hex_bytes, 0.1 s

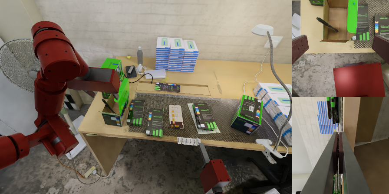R 254 622 293, -5 4 100, -1 100 -4, 1. L -161 373 381, 5 91 42, 99 1 -13, 90. Base. Head 0 45. Camera 629, -1 71 71, 100 1 0

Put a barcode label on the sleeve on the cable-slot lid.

7F67A57FA7EB7F87FAFFF8008008008008008000AF800800800800800
